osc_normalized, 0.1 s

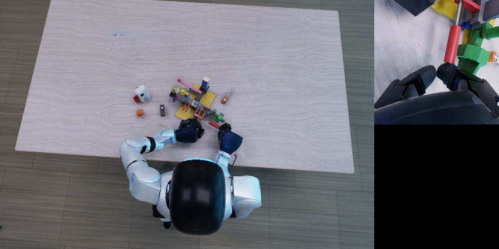R 231 -119 31, 52 21 -83, 85 -24 47, 0, tips -14 88 123, -12 94 121, -51 51 54. L 267 1 42, 84 -30 -45, -33 -94 0, 27, tips 3 64 127, 3 98 131, 43 43 56. Camera 31 27 996, 23 1 -97, 3 -100 0

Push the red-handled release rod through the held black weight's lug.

[0.000, 0.000, 0.000, 0.000, 0.000, 0.000, 1.00, 0.000, 0.000, 0.000, 0.000, 0.000, 0.000, 0.000, 0.000, 0.000, -0.022, 0.009, 0.013, 0.000, 0.000, 0.000, 0.31, 0.000, 0.000, 0.000, 0.000, 0.000, 0.000, 0.000, 0.000, 0.000]
